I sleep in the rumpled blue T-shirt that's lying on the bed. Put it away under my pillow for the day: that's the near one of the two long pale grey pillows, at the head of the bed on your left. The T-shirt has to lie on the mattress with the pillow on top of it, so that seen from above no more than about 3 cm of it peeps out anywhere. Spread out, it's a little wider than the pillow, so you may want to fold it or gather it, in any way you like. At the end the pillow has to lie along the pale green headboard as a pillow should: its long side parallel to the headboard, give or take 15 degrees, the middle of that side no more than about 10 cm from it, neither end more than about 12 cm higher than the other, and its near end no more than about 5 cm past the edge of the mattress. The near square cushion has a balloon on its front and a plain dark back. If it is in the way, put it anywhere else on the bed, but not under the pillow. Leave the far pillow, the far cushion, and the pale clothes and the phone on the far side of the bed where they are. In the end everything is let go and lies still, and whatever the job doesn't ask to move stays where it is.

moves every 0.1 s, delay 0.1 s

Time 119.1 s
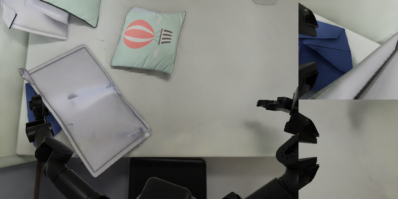C580 R621780285465593510410463524028e607683226 L302813304453564560588540526053e384722219

hold
hold
hold
hold
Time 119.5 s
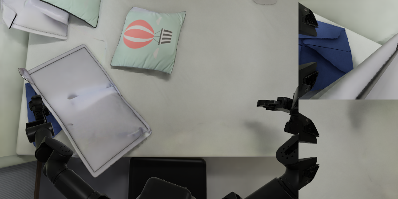C580 R621780285465593510410463524028e607683226 L302813304453564560588540526053e383721217

L496478496506505500500
L491456491513510500500
L484444486516510499500
L488447487516511499500
L494451485518507497500
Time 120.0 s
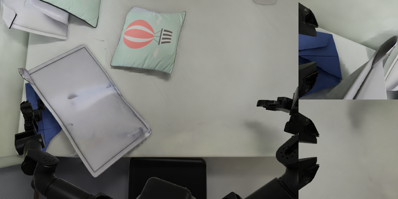C580 R621780285465593510410463524028e607683226 L299797301463553576591535520053e375713206

L497456479518503495500
L505465476518500493500
L510471476518497492500
L514478475517494490500
